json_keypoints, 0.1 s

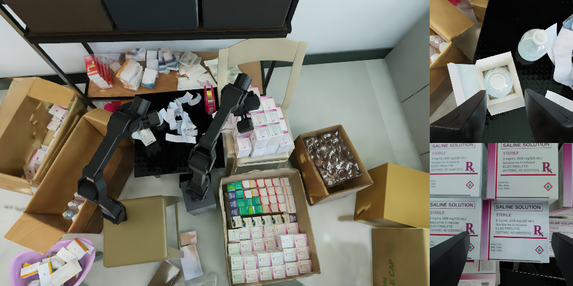R 237 -467 617, -2 -35 -94, -100 5 0, 61. L 316 -23 628, 41 5 -91, 7 -100 -2, 29. Camera -170 -222 1656, 30 -8 -95, -27 -96 0
{"right": {"points": [239.1, -424.9, 729.2, 276.9, -469.3, 616.8, 196.4, -465.3, 617.1]}, "left": {"points": [266.5, -28.6, 737.3, 317.6, -47.3, 627.7, 314.0, 1.1, 628.5]}}

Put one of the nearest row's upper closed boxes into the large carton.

{"right": {"points": [238.8, -424.8, 729.1, 276.4, -469.3, 616.7, 196.3, -465.3, 616.9]}, "left": {"points": [266.0, -29.4, 739.6, 316.5, -47.7, 629.6, 312.7, 0.6, 630.5]}}
